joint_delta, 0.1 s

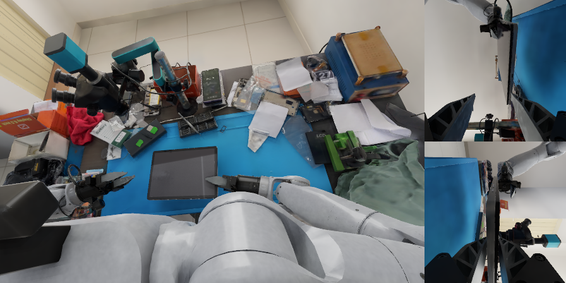R joints 45 20 -110 -110 -77 -20 -51, 167 -109 108, 32 95 -5, 4 4 100, 10. L joints 36 -9 30 -100 65 -17 67, 219 154 130, 22 -97 0, 0 0 -100, 46. Camera 41 -209 709, 39 12 -91, -10 -98 -17

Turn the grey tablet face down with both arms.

R612540482509490401522490 L500500500500500500500499
